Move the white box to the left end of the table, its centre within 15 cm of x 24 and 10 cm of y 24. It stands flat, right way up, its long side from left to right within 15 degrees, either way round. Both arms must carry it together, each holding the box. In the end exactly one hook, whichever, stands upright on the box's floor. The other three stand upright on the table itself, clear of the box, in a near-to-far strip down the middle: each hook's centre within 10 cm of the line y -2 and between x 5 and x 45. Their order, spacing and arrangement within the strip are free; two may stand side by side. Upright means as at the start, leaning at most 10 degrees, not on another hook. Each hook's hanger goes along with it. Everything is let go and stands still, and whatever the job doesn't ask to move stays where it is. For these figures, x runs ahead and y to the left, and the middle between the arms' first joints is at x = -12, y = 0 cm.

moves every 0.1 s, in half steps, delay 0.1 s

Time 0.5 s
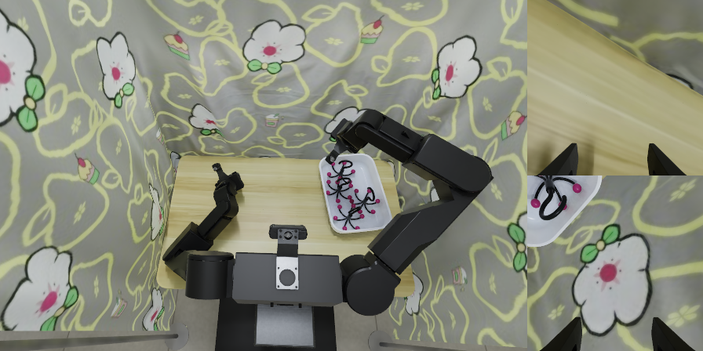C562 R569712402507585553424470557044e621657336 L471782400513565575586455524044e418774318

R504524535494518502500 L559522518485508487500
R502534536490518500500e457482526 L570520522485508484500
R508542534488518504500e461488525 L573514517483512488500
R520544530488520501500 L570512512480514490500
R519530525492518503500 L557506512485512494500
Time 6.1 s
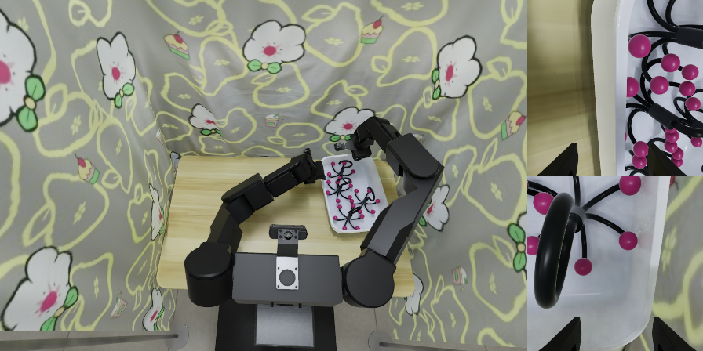C562 R598771418505600508491493599044e615687355 L561782394554584501584446506044e471751362

L525522486496500495500e516512491
L520516493
L516514491
L515516493
L520516487
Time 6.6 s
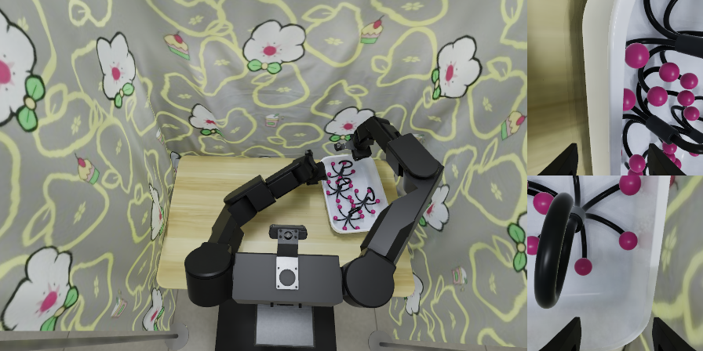C562 R598771418505600508491493599044e615687355 L564785395556583501582444507044e473752361

L519516485
L517512487
L514510489
L513506487
L513504487e504500499
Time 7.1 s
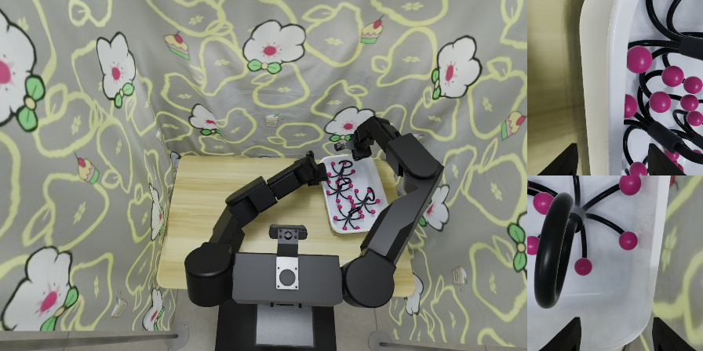C562 R598771418505600508491492599044e615687355 L565787395556583501582444507044e475753361

L513504487e503498500
L509504488
L505498496
L505498496
L506498495
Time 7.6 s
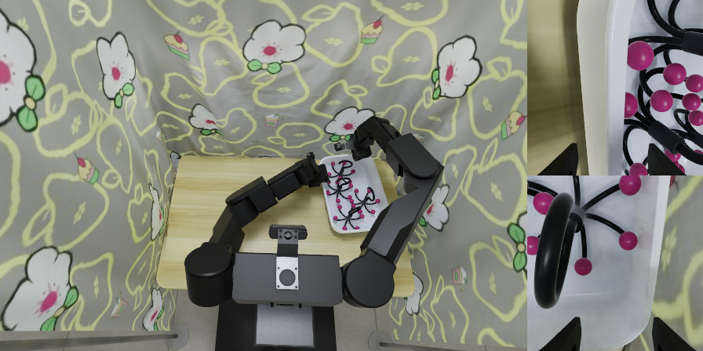C562 R598771418505600508491492599044e615687355 L566788394556583501582444507044e475753361

L505498496
L505498496
L503498498
hold
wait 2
L500500500500500500460
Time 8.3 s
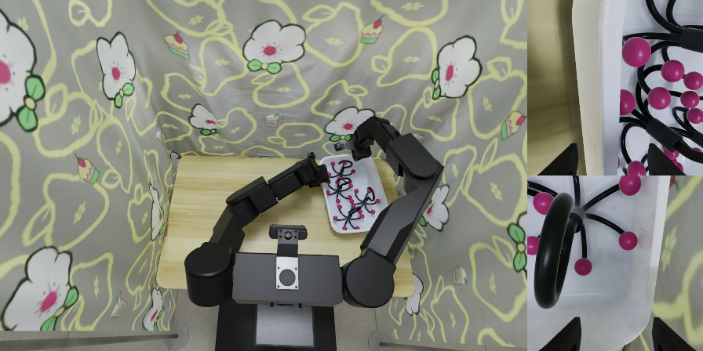C562 R598771418505600508491492599044e615687355 L566788393557582500582443508044e475753360

L500500500500500500460
L500500500500500500471
L502498499500500500490
L501498502500500500491
L501498502502500499491
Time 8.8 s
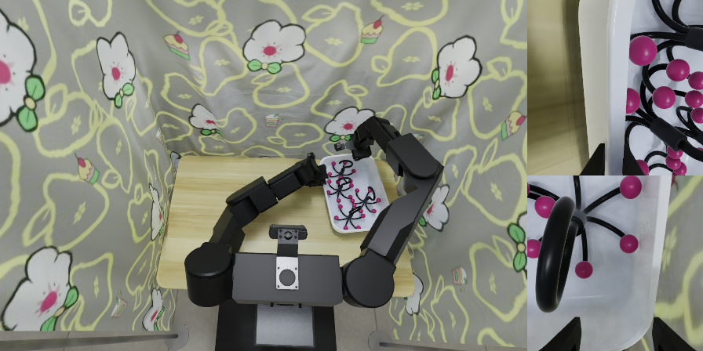C562 R598771418505600508491492599044e615687355 L566788393556583500582444508010e475753360

L501498494
L502498489
L501498474
L502498460
L502498453
L500498457
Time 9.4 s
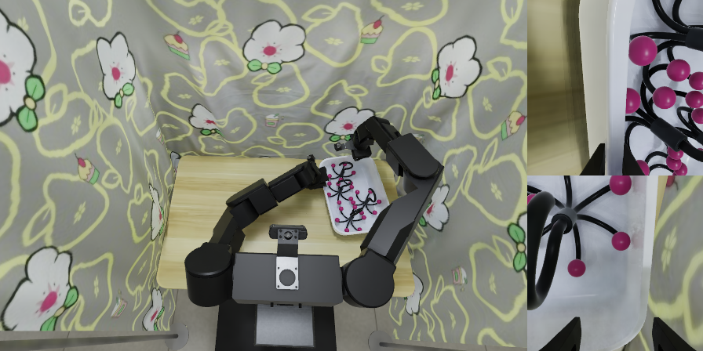C562 R598771418505600508491492599044e615687355 L566788389556583501582444509009e475755359

L498498471
L497498482
R503508500 L496498491e488496504
R503518500 L495498494e489494506
R508542501499500496500 L493498498501502502536
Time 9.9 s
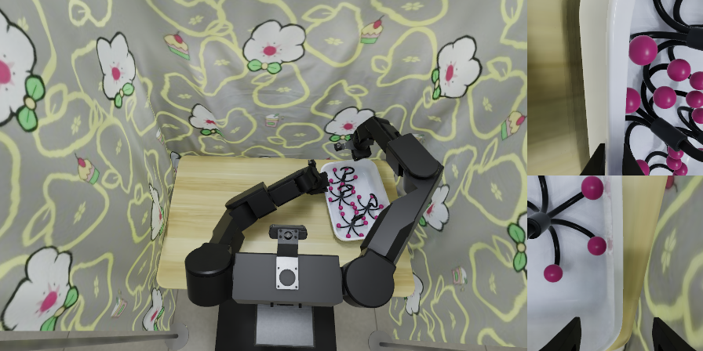C562 R597771418504600508491492599044e615688356 L567788385557582501582443509009e474757358

R512558503501500494500 L496498501501502502536
R507542500 L496498501503502500528
R506534498499500496500 L496504501501500502508
R506530505 L497506502
R506534505 L498508504
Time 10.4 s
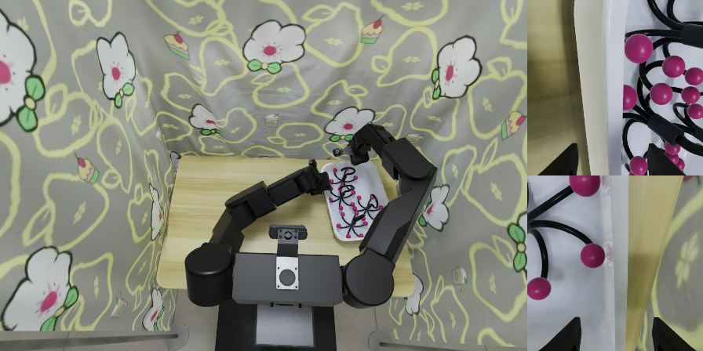C562 R599781419507599509491492599044e613694357 L567787384557582500582443507043e474756359

R506534498 L498510504
R507518500 L496510505
R507512502 L498512507
R505514504 L499514508
R504518502 L500516507e498490507
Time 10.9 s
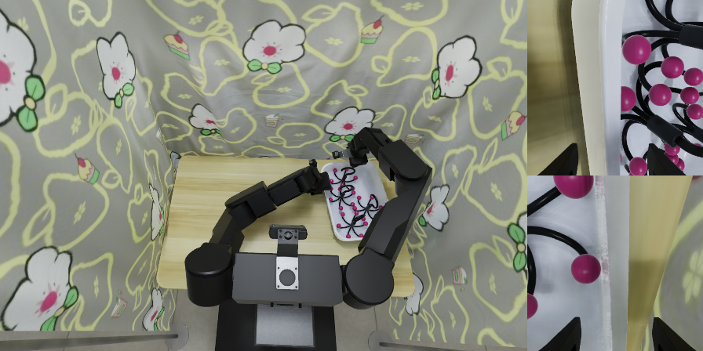C562 R600787419507599509491492599044e612697359 L567788385558582500582443507043e474756359

R503516500 L500514507e499490508
R506514501 L497512515
R506512501 L496512518
R507512500 L498512514
R504508499 L499508508
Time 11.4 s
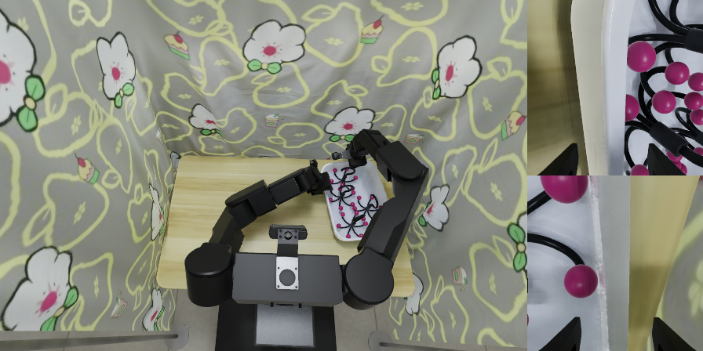C562 R600790420507599509491492599044e611699359 L568790385557582499582443507043e474755359

R504504499 L498506507
R504502499 L499504506
R504500499 L499504506
R504500499 L499504506
R504500499 L501502504
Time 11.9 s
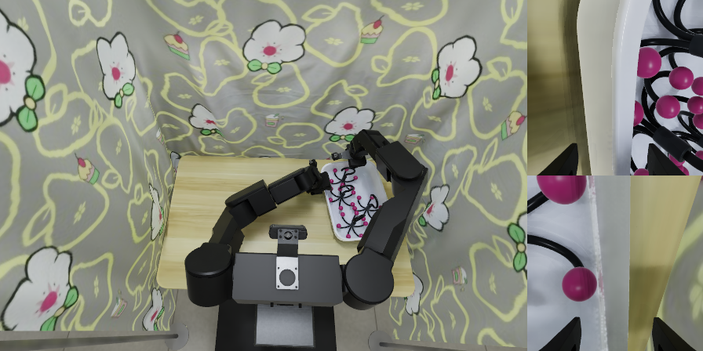C562 R600791420507599509491492599044e611699360 L568790386557582500582443508043e474755359

R504500499
hold
hold
hold
hold
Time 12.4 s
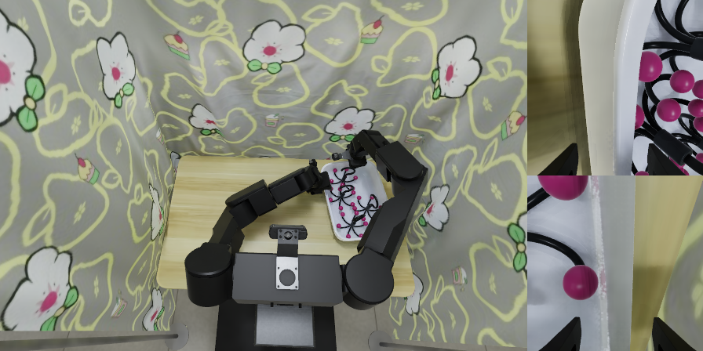C562 R600791420507599509491492599044e611700360 L568791386557582500582444508043e475754360

hold
R500500500502500499460 L500500500500500500460
R500500500502500499460 L500500500500500500460
R496500498500500503471 L500500500500500500471
R496500501501500502488 L502498499500502497486
R496500501501500502489 L502500499500502497486
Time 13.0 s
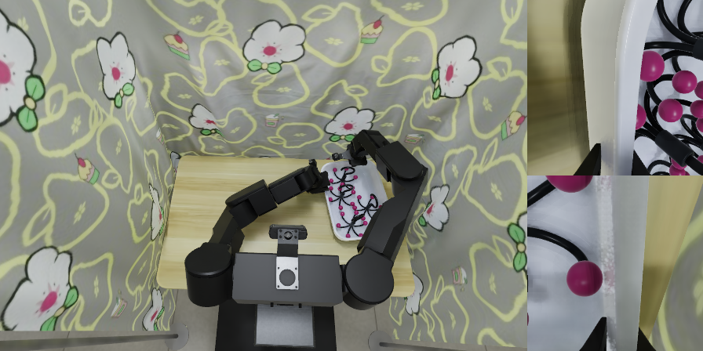C562 R601791420509599509491492599012e611699360 L568791387556583500582444508015e475754360

R496500501501500502489 L502500499502500499486
R497492502 L500486497
R496486501 L500474497
R497470502 L503452498
R498454504 L506432501
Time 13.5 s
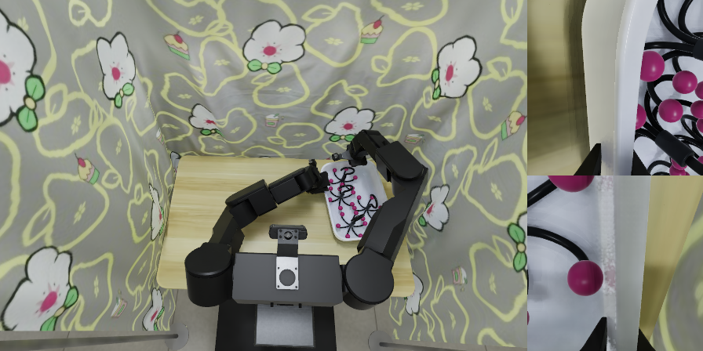C562 R600791419509599508490493599012e611699359 L567790386555584500583445509014e475754360

R499440506504504502490 L504420505502504493490
R504440502504506502490 L502414506501506492490
R496452495502512503490 L486422508501512492490
R485456494501518502490 L470428513502518493490
R472474489501522502490 L449444516504524495490
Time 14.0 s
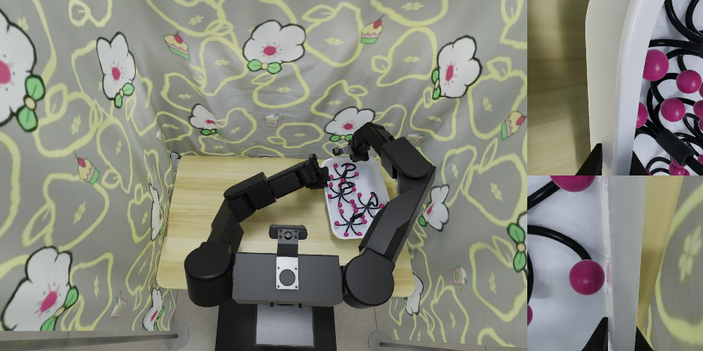C562 R599779418510599506495494600010e613693358 L564780387553584497584447505013e472746365

R467482483501528502491 L439458516504530495490
R464496469497530502491e520504487 L433470511503532498490
R463496465492530503491e522506486 L434472510503534500490
R476498475495520504491 L459472506502522499490
R472504473495520504492 L454476510500520500490
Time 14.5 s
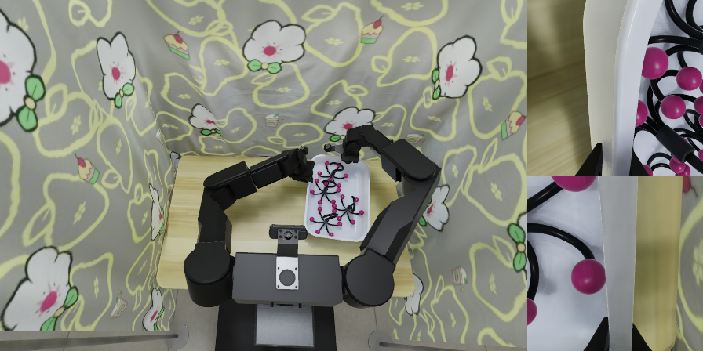C562 R589776413510599501519497598009e615691356 L548777391550585485584448483013e456736370

R464504459491530504493 L443480508500530500490
R471504472494520505493 L454478512501518502490
R473502468492520506493 L456482511502518503490
R464502457488532504494 L448480507502528503490e463446508
R448502449489534508494 L428480515504530505490e453434508
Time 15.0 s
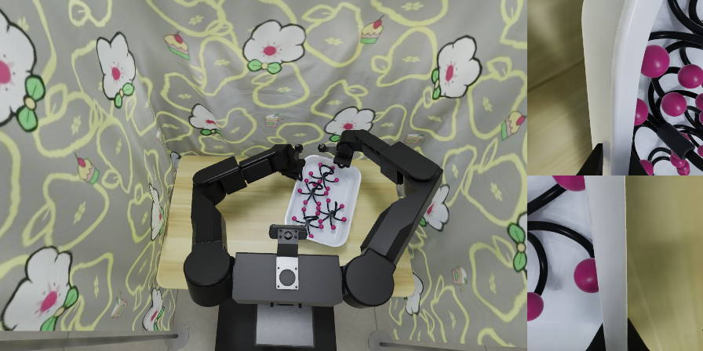C562 R581776406508599492539504592007e616692355 L536777392543587475580451465012e448729371

R444500447487532510494 L429482516506532505490
R473500465490520507494 L460486508502518503490
R475500464492520506494 L463486508502516503490
R462498454489530508494 L453486508505524504490e477448503
R465498461492522509494 L456484508502518503490e478440504
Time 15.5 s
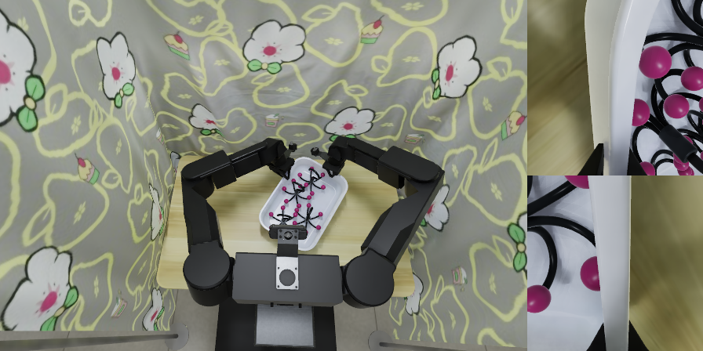C562 R569776396500598482559514580007e617692355 L523777394532589469571455445011e441720371

R463498465494522509494e505492496 L456482508504518505490
R459496456492528509494e504490495 L452488506504522502490
R464494459495522506494 L458488504503518500490
R461488465495520506494 L456486506504518502490e484450499
R450488458493524508494 L449488506504522502490e484442499
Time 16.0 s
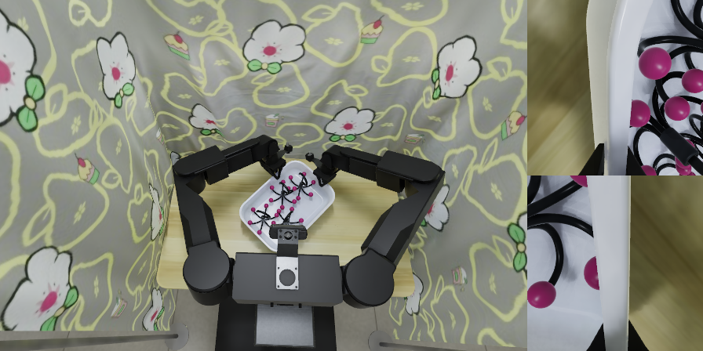C562 R559777386490597477572523565007e617693354 L513776394523591466560459431010e437712371

R451490462496522508494 L448484507506520505490
R452490461498520507494 L450496503502516503490
R445494451496522508494 L449496499502520503491e482466493
R445492454496520508494 L448498497501518502491e486456495
R442488456499520508494 L444494500502518503491
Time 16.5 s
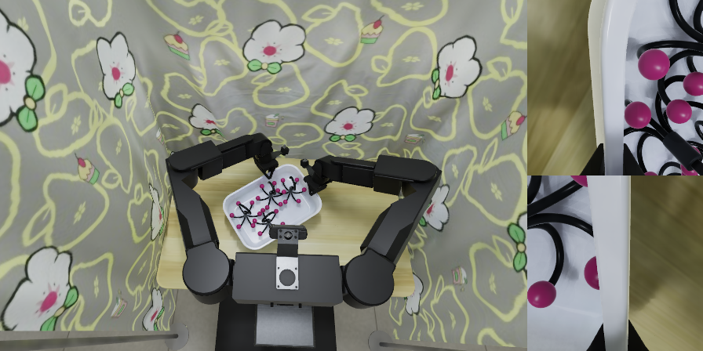C562 R547777376481596478584527547007e616695356 L504775394515593465544463418009e435704371

R439488453498520507494e498544504 L445496497500518503491
R438488455499520508494e498560504 L444500495500518503491
R435492451499520508494 L445502494501516504491e488464494
R436488453499520506494 L447502493500516503491e492456493
R433486458502518506494e471576512 L441496495501518504492
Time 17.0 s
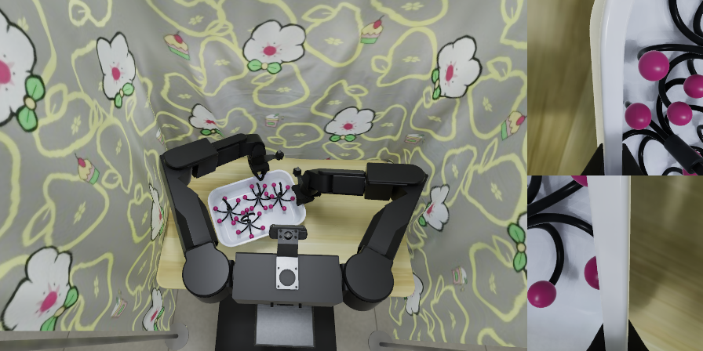C562 R533778365475595481591530528007e612706358 L496775392508593464527464411009e433698370

R436496456499516506494e468600507 L444510490500516503492
R432510451499516508494 L443524488498516504492e485492494
R454504462499510506494 L456520488497510502492e492490496
R465506474499506506494 L462522494498506504492
R474512482501506504494e477568487 L470526497501506502492
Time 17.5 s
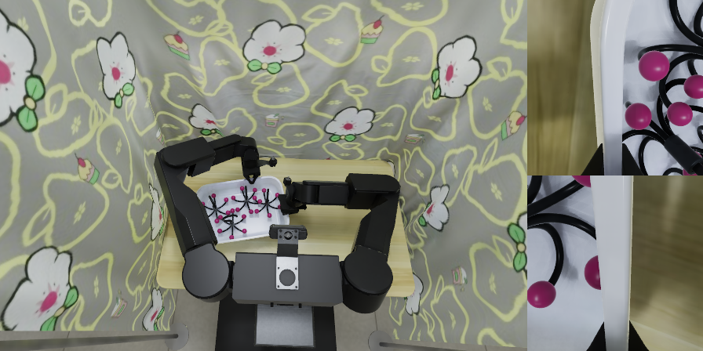C562 R520781357472595486594530514007e603726360 L487778390502593464513464408008e432694370

R478524484499504506494e484568482 L470538497
R487532480496502505494 L475548494
R498516491 L483532498
R499510498 L483524508
R498508501 L484524509
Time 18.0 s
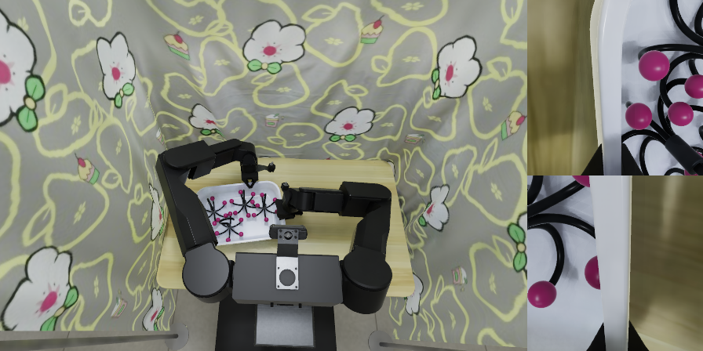C562 R517787355471595486595531510007e600737358 L485784388501593464509464407008e432698370

R500508497 L485528507
R500506497 L485528507
R499502498 L485524507
R499500498 L485524507
R499500498 L484524505
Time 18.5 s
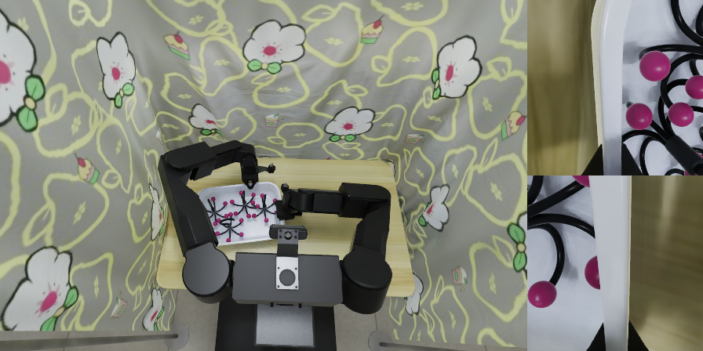C562 R517791355471595486595530509007e600738357 L486788389501593464509464407008e433701371

R499500498 L482526506
R500498497502498503539 L484520505499496506538
R500496497502498503539 L484516505499498506538
R502498493498498501530 L491512502498496501529
R502496493498498501509 L497508500498498501509
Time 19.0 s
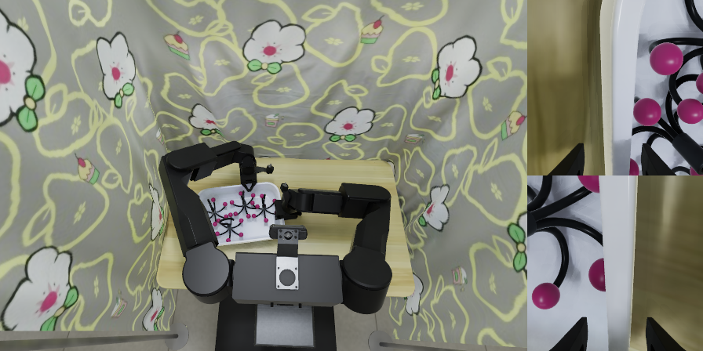C562 R516791356470595488594531510040e600738357 L484790390500593464510464407039e433702371

R504496495 L496508498
R504496495e505508494 L497508500
R502498496e504508495 L499506498
R498502494
hold
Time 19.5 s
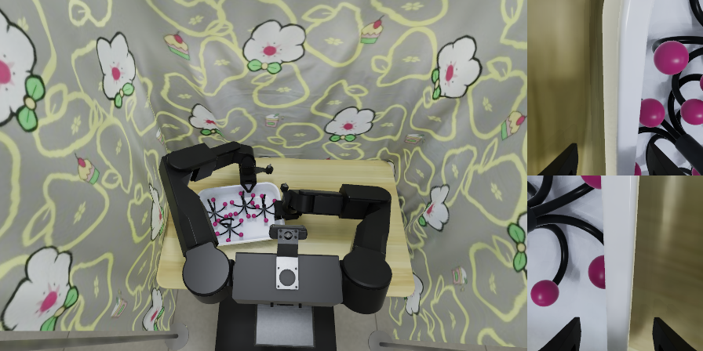C562 R516791355470595488594531512045e600739357 L483791390500593464510464407044e433703371

hold
hold
R504488502 L500492503
R508476504 L500482507
R507454515506496498500 L500456520503498500500
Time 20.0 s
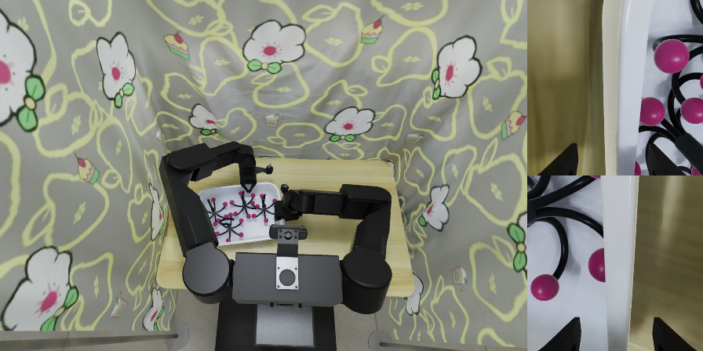C562 R517790354470594486594532511045e600738357 L483791390499593463510463408044e434702371

R503436528510494497500 L498432534508496501500
R490426540519486495525 L494412552515494503500
R479432541523480490525 L487408553518492507500
R464438538527474487514 L483414553522490509500
R453446534529472485500 L482416552524488509500
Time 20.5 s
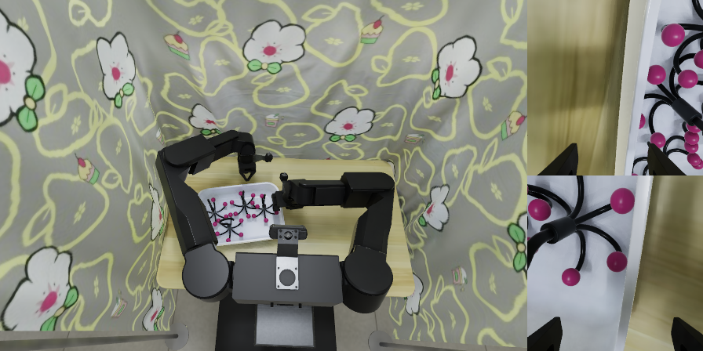C562 R516775361476597495594525523069e597722363 L481776399495595471517472406044e433692370

R449450526529472485500 L479418549524490509500
R446448518529474485500 L478418547524490509500
R448452514527478487500 L480428540522490509500
R452458509524480489500 L484438532518494507500
R469474509518488491500 L491460517512498503500e500464490
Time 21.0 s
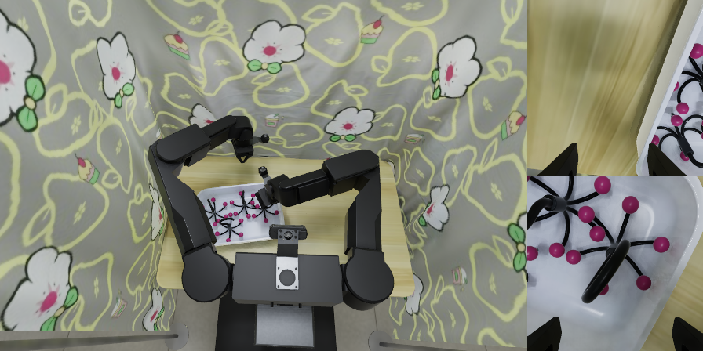C562 R503762364485598513587506550069e579701371 L476759411487599489529493405044e432680367

R479482509512492493500 L494474509508498501500e501472492
R490492507506498495500 L493484500
R493494510 L499492496
R494498509 L501492494
R496498511 L502492496
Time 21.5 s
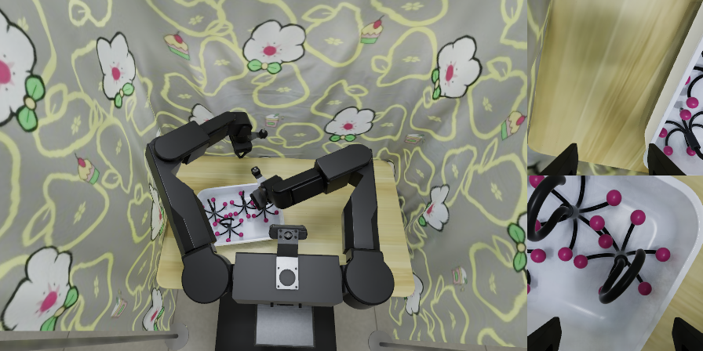C562 R501760364487598517585502553069e573696372 L475756413486599492531497405044e433677366

R494498509 L502492496
R496498511 L499494498
R496498508 L499496498
R499498506
hold
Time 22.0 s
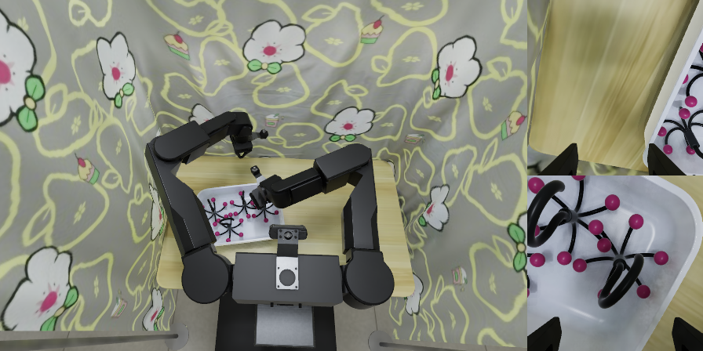C562 R501760365488598518585501552069e572696372 L475755413486599493530497405044e432676366

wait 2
R500510503
R501520504500502500500
R502542506497506500500
R502562506494506499500
R502572503493506498500
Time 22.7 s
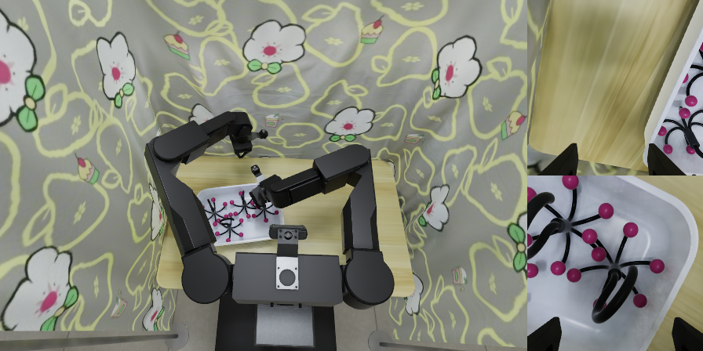C562 R501764367489597520586500550069e572698372 L475755413486599493530497405044e432676366

R501564504494504499500
R498544501
R500532500
R500518500498502501460
R502512496498502501460
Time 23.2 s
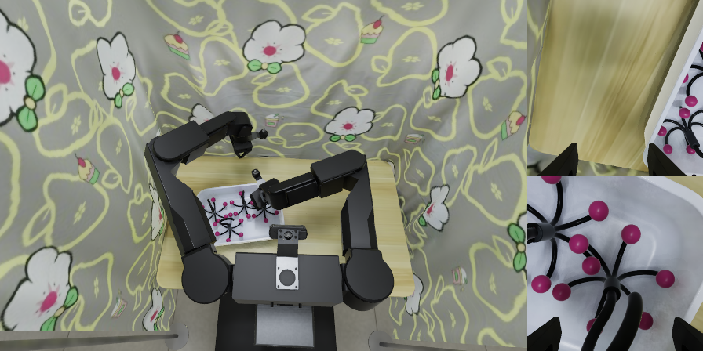C562 R500774369490598519588500548062e571706372 L475755413486599493530497405044e432676366

R501508492497500500460e500502500
R500506493497500500466e500500500
R501506492497500500482
R501504494497500500494
R501504494497500500494
